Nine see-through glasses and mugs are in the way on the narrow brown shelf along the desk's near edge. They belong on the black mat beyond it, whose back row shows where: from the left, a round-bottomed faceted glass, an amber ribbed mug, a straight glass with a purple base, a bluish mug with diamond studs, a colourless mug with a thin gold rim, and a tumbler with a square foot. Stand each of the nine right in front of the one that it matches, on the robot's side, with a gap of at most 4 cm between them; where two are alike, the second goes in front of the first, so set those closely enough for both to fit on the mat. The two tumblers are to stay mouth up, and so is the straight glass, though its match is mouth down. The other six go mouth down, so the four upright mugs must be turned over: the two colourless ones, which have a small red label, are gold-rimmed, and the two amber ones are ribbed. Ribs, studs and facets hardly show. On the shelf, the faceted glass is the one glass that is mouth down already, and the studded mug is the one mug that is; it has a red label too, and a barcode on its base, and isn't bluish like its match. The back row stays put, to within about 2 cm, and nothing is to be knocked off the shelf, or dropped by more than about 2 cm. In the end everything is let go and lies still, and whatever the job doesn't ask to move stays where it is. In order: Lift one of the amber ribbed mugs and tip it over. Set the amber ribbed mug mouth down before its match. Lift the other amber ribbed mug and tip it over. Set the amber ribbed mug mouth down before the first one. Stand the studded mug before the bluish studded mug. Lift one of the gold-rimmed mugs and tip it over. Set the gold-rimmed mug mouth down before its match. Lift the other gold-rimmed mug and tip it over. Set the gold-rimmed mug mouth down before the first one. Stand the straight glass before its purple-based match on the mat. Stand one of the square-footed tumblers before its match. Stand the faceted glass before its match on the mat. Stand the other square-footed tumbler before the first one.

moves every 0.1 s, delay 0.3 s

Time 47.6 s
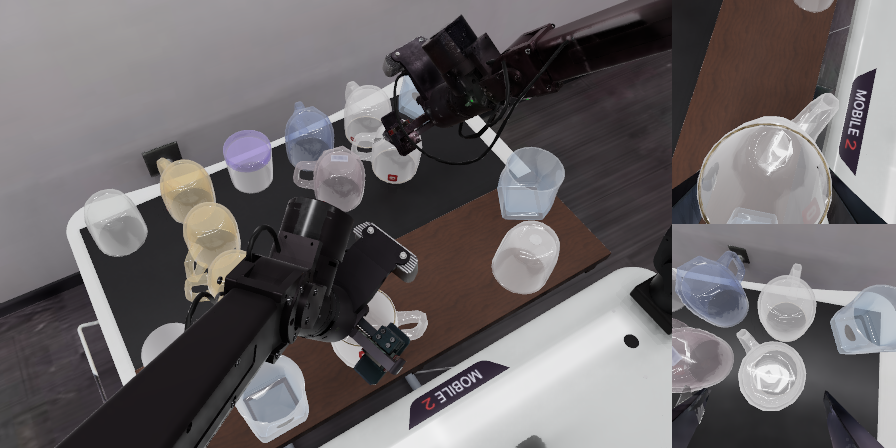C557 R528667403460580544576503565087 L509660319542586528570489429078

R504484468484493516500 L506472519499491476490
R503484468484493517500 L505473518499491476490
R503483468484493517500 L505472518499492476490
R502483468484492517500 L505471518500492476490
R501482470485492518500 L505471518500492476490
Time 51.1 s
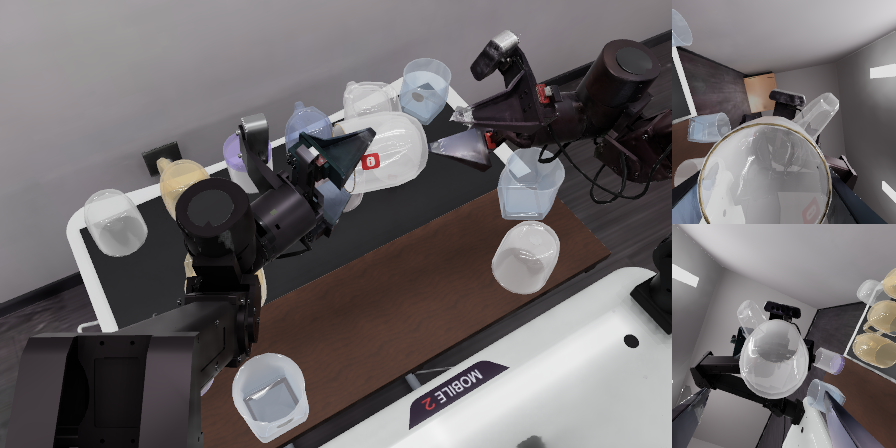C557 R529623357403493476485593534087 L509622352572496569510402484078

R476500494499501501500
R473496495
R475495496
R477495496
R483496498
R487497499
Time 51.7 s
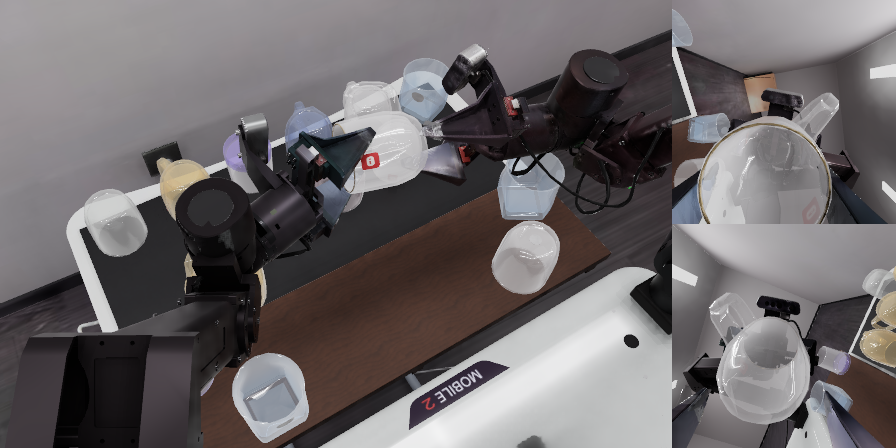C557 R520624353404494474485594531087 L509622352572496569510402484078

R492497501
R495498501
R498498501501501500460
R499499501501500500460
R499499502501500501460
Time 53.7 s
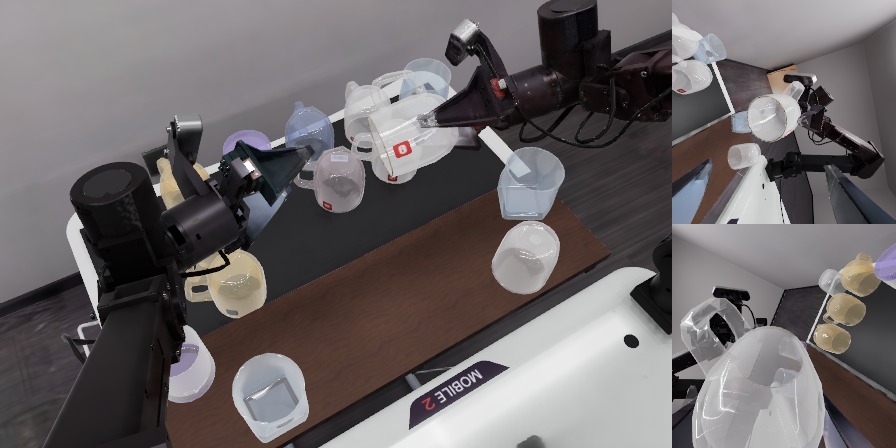C557 R525630364407524473509588548078 L490623345574514566533407483088

R512516510512491484490 L483527474493508520500
R511516510511491485490 L483525474493508520500
R510516510510492485490 L484523475493508520500
R509516509510492485490 L484523475493508520500
R508516509510493484490 L483522475493508519500
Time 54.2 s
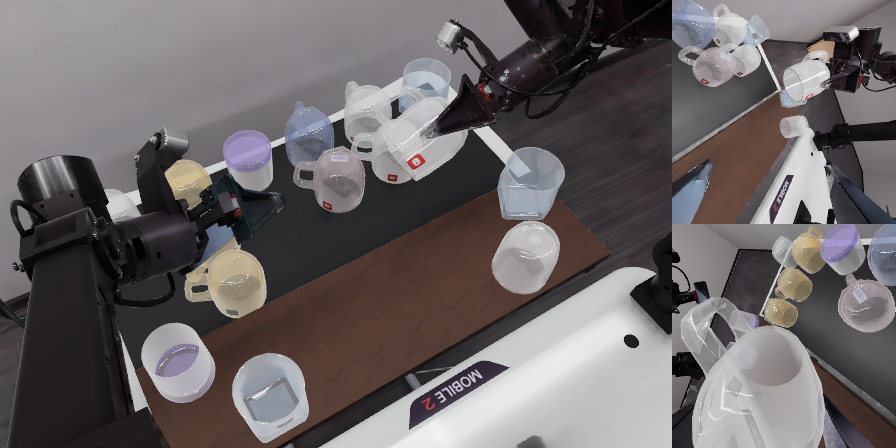C557 R530640372423557472527570566078 L480632337569544557562423483088

R507517508509493484490 L483522475493507519500
R507518508509493484490 L484521475493507519500
R506520507509493484490 L484520475493507519500
R505520506510493484490 L484521475493507518500
R505521505510494484490 L484522475493507518500
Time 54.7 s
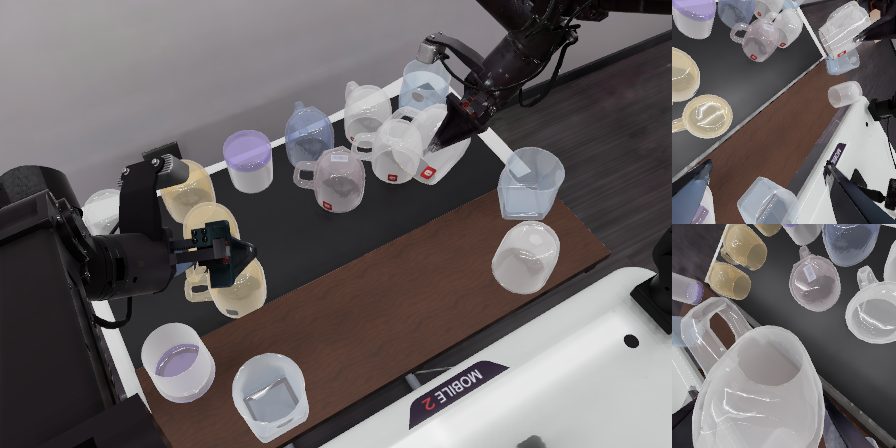C557 R535651379446581478537547580078 L470641329554569548584449479088

R505521505510494484490 L484522475493506518500
R504520505509495485490 L485521477494506518500
R502517504508496487490 L488519479494505515500
R501511502506497491490 L492515483494504510500
R500509501505498493490 L495514485495503507500
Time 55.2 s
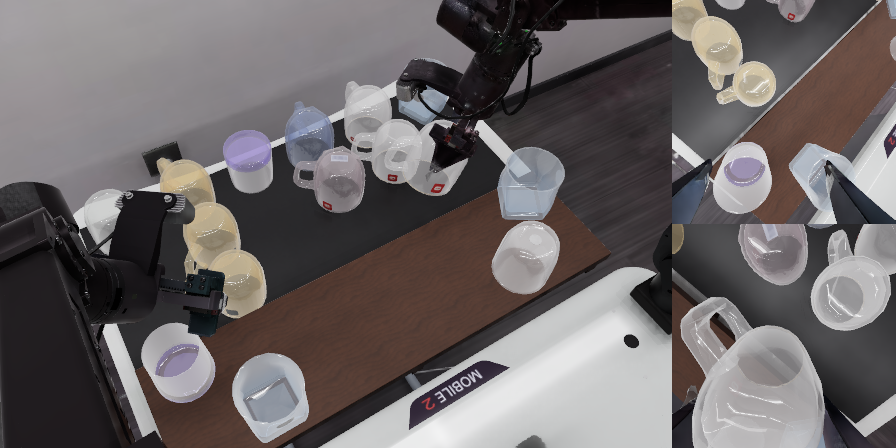C557 R538663383473596490537520591078 L460649320531586540594479473088

R500507500504498494490 L497513487495503506500
R500507499504499494490 L498512487495503505500
R500505499503499495490 L499511488496502504500
R500505499502500497490 L501511489496501502500
R500505499501500498490 L502511490496501500500
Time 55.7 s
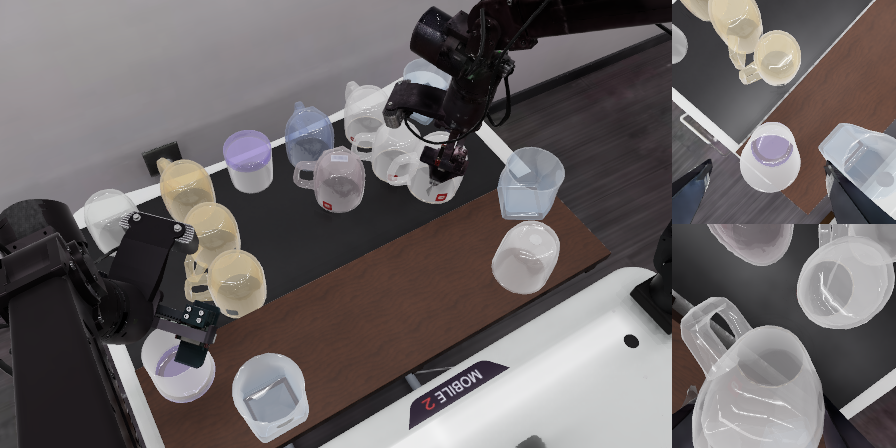C557 R539670385489599499534504594078 L454654316515592536595497469088

R500505499500500498490 L502511490496501499500
R501506498 L503510490496501499500
R501502497 L503508491496500498500
R500499497 L504506491496500497500
R501499497 L505506492496500497500
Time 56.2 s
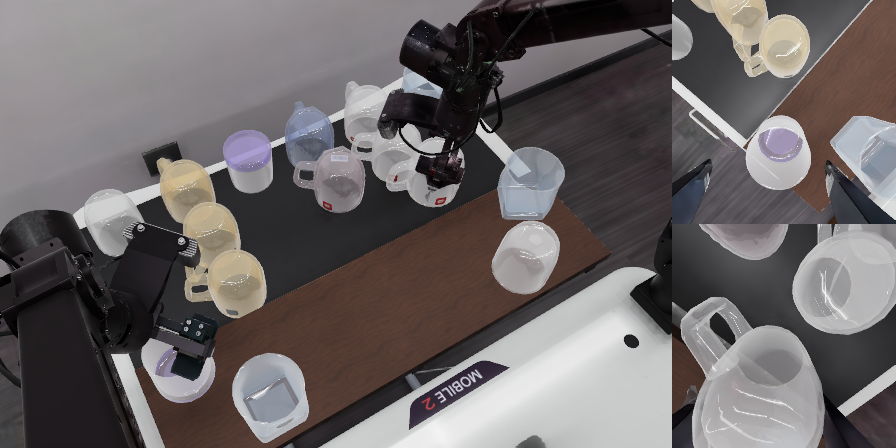C557 R539673386494600503532499595078 L453656315510593535594502467088

R501499497 L506506492496500497500
R501499497 L506506492496500497500
R501499497 L507506492496500497500
R501499497 L506504493497500497500
R500499498 L503502496
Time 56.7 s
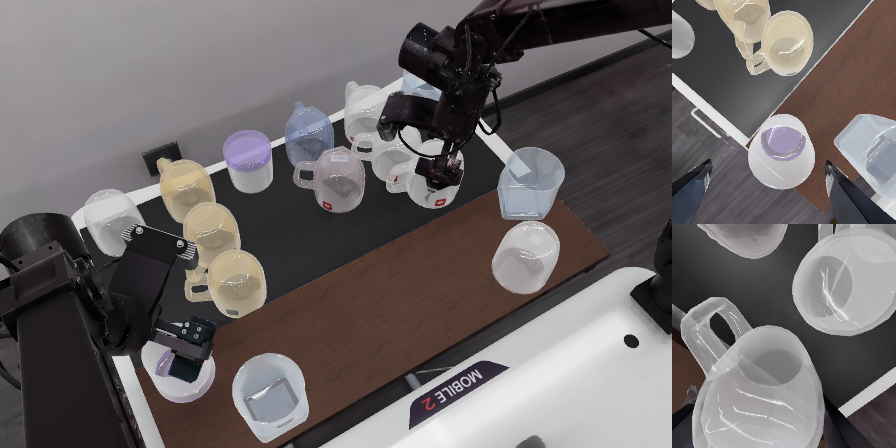C557 R539674386494600503532499595078 L452657314509593535594503467088

R500499498 L502501498
R499499499
hold
hold
hold
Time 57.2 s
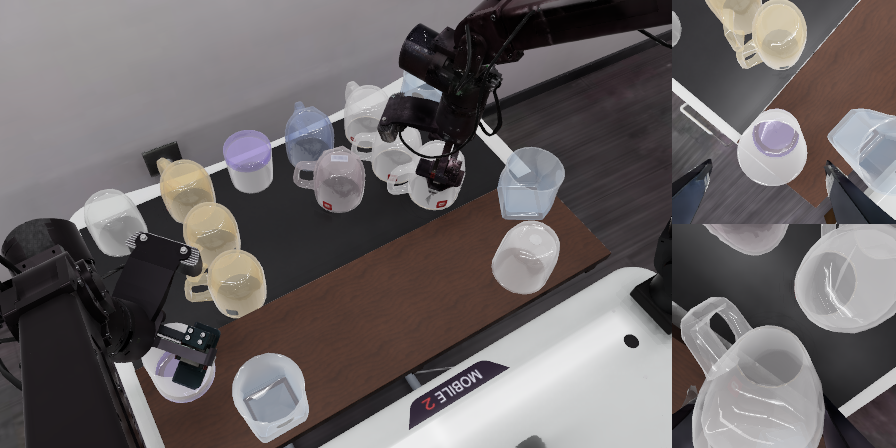C557 R539674385495600502532500595078 L453658312511594532594500467088

R499509501501501499490 L500510501
R499519503 L500520501
R498527504 L499527502
R499528505 L498529504
R499521506 L497524504
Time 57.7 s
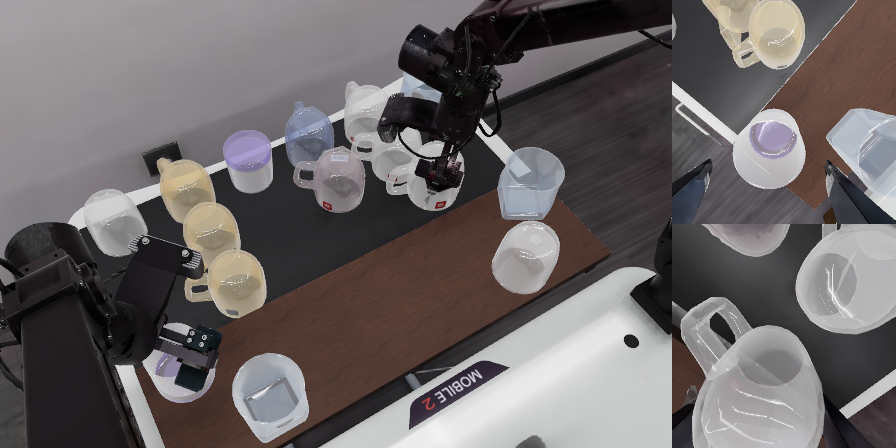C557 R539675385494600502533500594078 L454661312513594531594498467088

R500516505 L497517504
R501510504 L497510504
R501508502 L498506503
R501506502 L498502503
R502505502 L499501502
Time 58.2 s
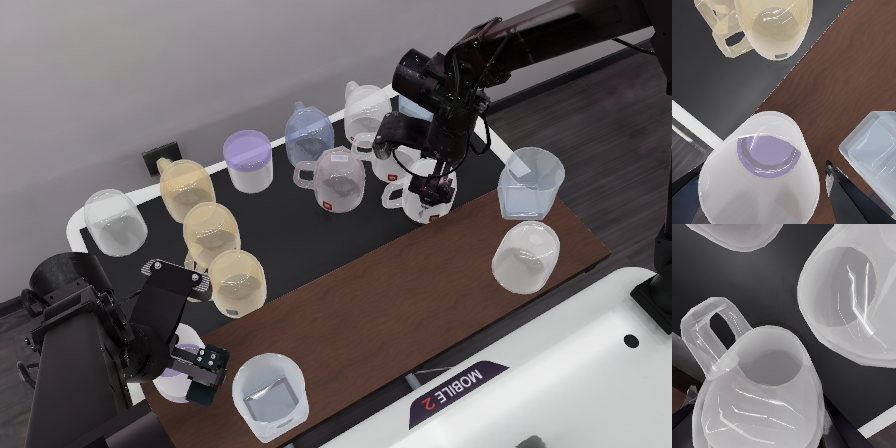C557 R538684386494600502533500594078 L454672312513594531594498467088

R502502501501500499514 L499500501500500501460
R502500501501500499510 L499499501500500501460
R502487501501500499508 L500486502500500501460
R502475501 L500473502500500501460
R505467500 L503472511501500501460
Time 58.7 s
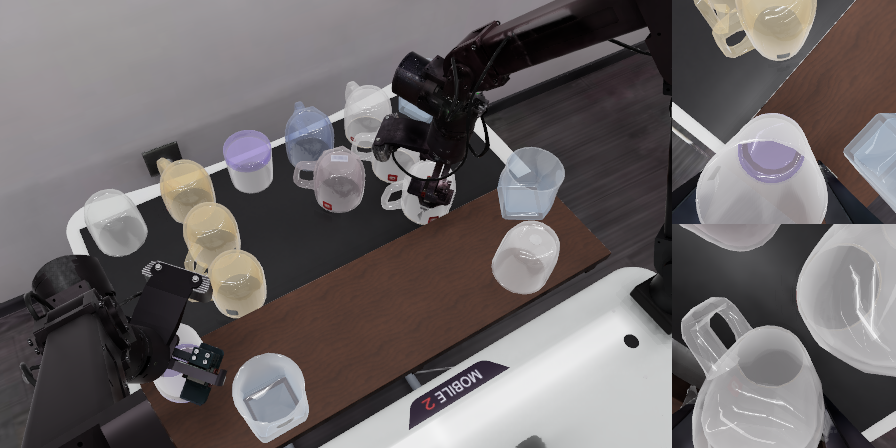C557 R538685386494600502533500594082 L453673312512594532594499467073

R508466498 L506479518500500501460
R509472498 L506486518
R518479496502504501500 L506487523
R527483494503507505500 L508486528
R531485494505509507500 L510486533
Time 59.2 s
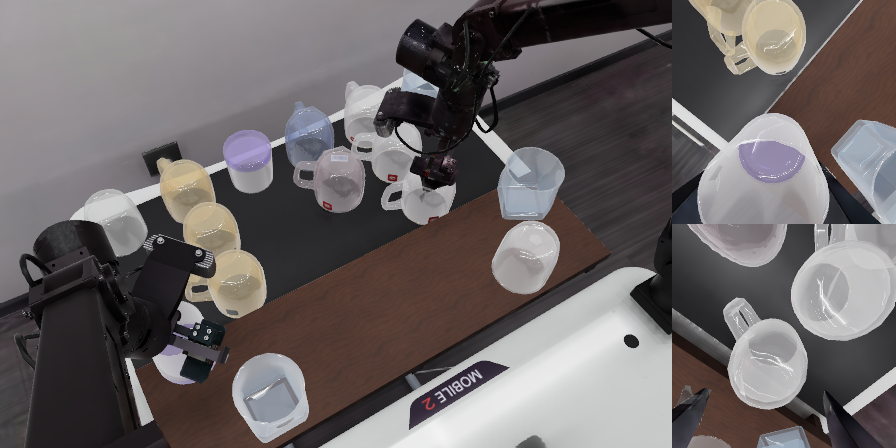C557 R538671386493600504533499594087 L456664317512594531594499465072

R529488494505510509500 L509487533
R529491493505509509500 L509489533
R529491494505509509500 L510489534
R529492494505509509500 L510490535
R530494494505509509500 L510491535
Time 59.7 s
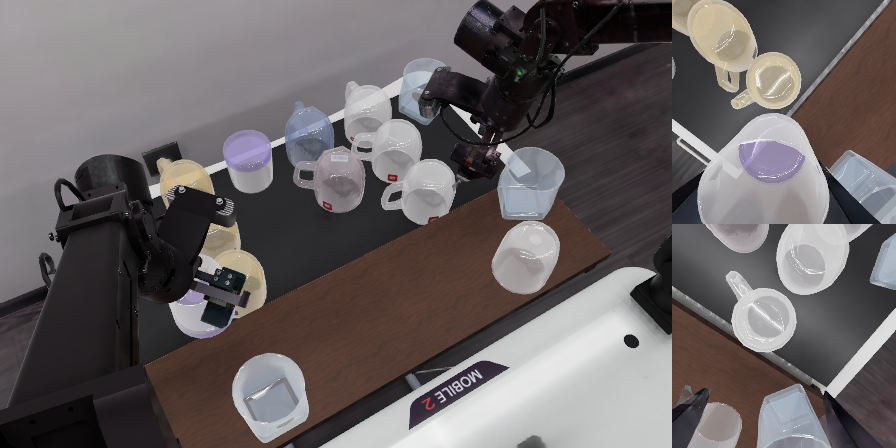C557 R550662383483598511544497590087 L461659330512595530594499465072

R529496494504509509500 L510492534
R528497494504508508500 L510493534
R524499495504506507500 L510494535
R521500496503505506500 L510495536
R515504497502503503500 L510497535
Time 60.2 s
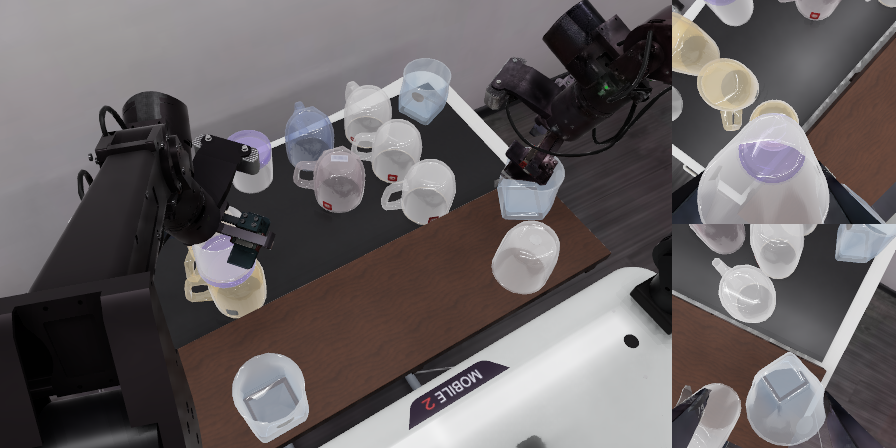C557 R565657379470593523558498581087 L466657345512595530594499465072

R510508498501501501500 L510498535
R505508499 L511500535
R502504501 L511502535
R500502502 L510506533
R500503501 L509509532
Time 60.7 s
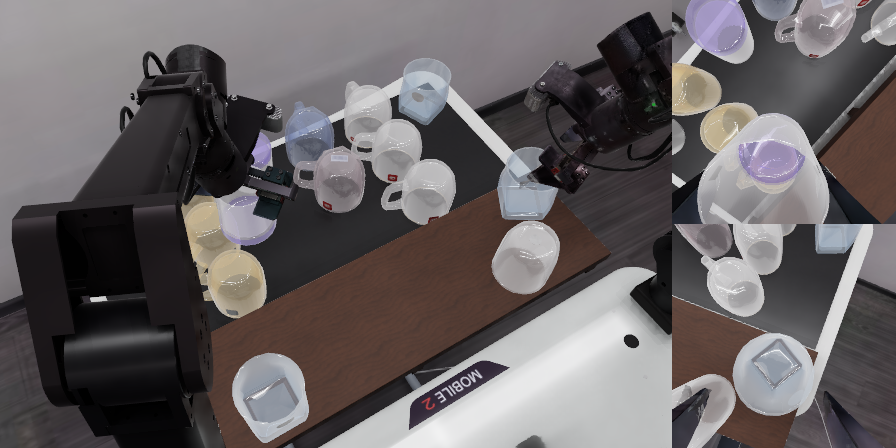C557 R573657377465589529564500577087 L472657361512595529594499466072

R500503501 L505504521
R500503501 L503506517503499501490
R500502501 L502508518503499501490
L503509518503499501490
L503507514503499501490
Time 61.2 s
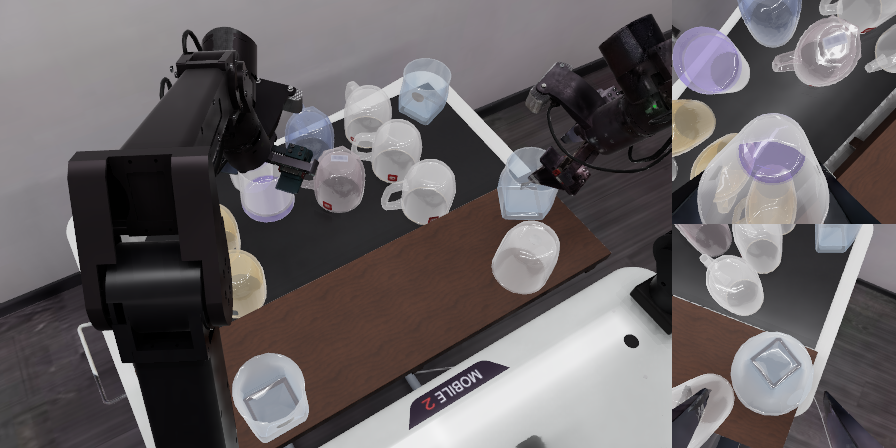C557 R573658377465589529564499577087 L477662373512595528594498466072

L501505512504499501490
L500504511504499501490
L499504509503499501490
L499501507
L499501506503499502490
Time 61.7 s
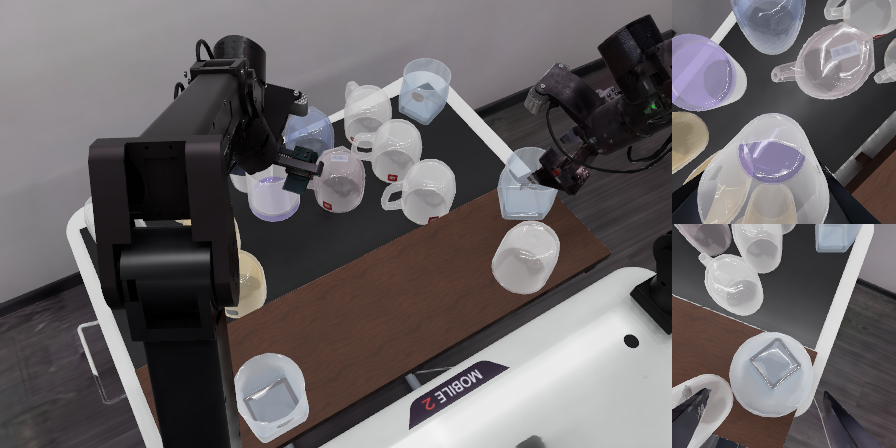C557 R573658377465589529564499577087 L478669377512595529594498466072

L499502506503500502490
L500503506
L499502506
L499499506
L499497506
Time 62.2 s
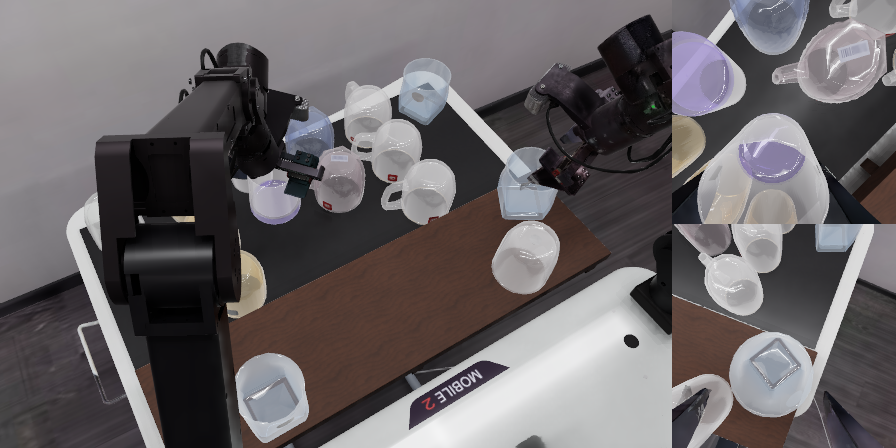C557 R573658377465589529564499577087 L478672378512595529594499467072

L499496505
L499496505
L499496505
L499495505
L499496504
L499496503
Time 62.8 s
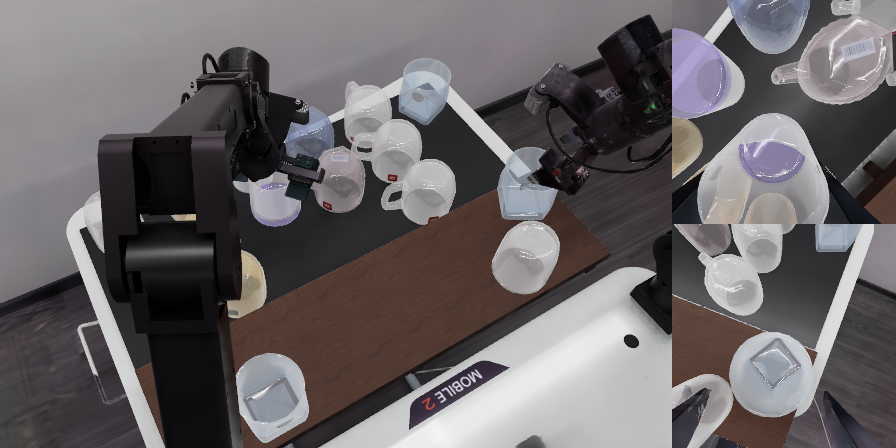C557 R573658377465589529564499577087 L479673378512595529594499467072

L500497503
L500497502
L500498501
hold
hold
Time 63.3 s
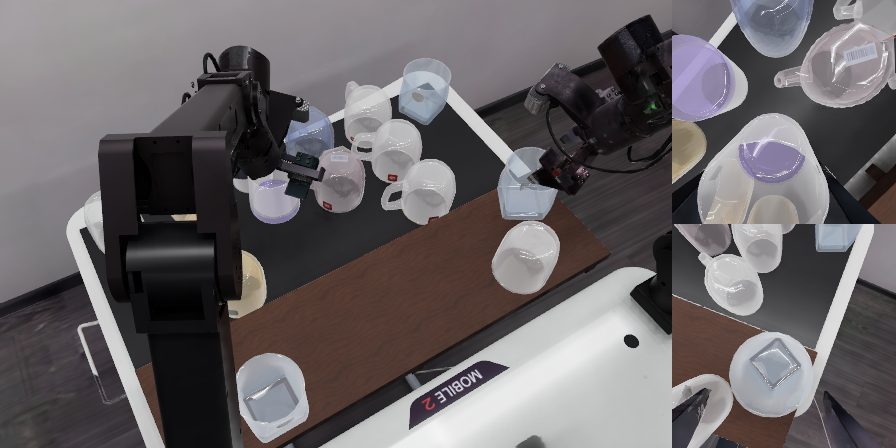C557 R573658377465589529564499577087 L478673379511595530594500467072

R499510502 L499510502501500499490
R499521504 L499522503501500498490
R496526506 L500529503
R493525508 L500531502
R493519507 L501523501
R494514506 L502517501
R496508505 L502512500
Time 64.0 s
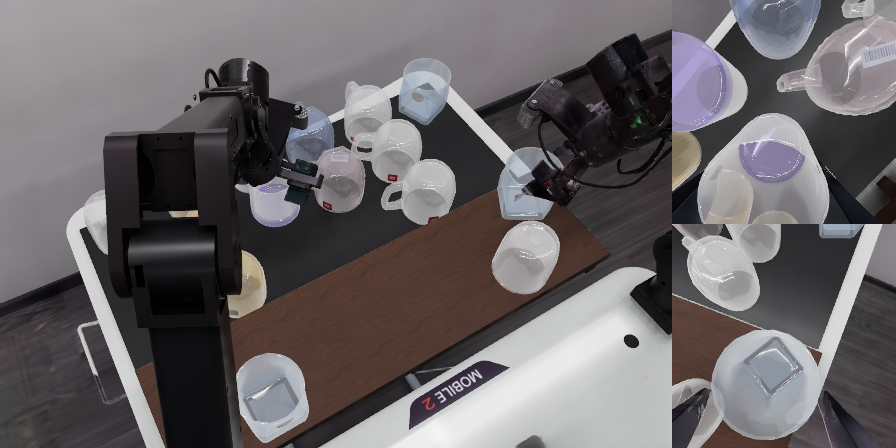C557 R573667378466590528564500577087 L478679380511594532594500467072

R497504504 L502511499
R498501502 L502508498
R500501501 L502507498
R501500501500501499460 L502505497499501499517
R501499501500501499460 L502504497499501499517
